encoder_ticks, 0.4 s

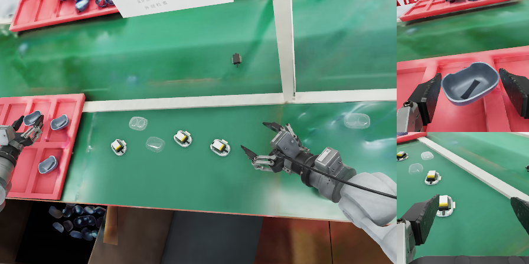R joints -38 18 -22 115 59 -2 -12, 472 -89 100, 57 74 -35, 79 -61 -1, 80. L joints 51 0 19 -85 -87 -21 -1, 546 625 72, 93 11 -35, 8 -99 -10, 63. Camera 145 -196 846, 39 29 -87, 12 -96 -27
1617,2252,1798,3353,2720,2030,1911,80,2633,2047,2266,1085,1057,1809,2038,63

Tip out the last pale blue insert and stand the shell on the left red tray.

1617,2252,1798,3353,2720,2030,1911,79,2625,2012,2260,1135,1009,1831,2060,43
